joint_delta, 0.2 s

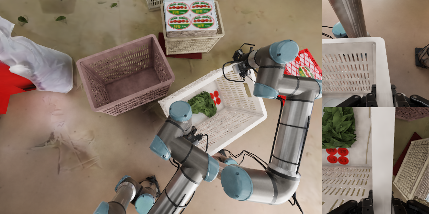R joints 61 -90 73 -94 -88 -306, 567 -440 503, 34 -14 -93, 94 16 32, 27. L joints 36 -88 72 -63 -111 -61, 287 -40 449, -39 -7 -92, -17 99 0, 27. Camera 354 81 1186, 19 -9 -98, -35 -94 2

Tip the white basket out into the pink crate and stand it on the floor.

R506490480525496515473 L509496473539504519474
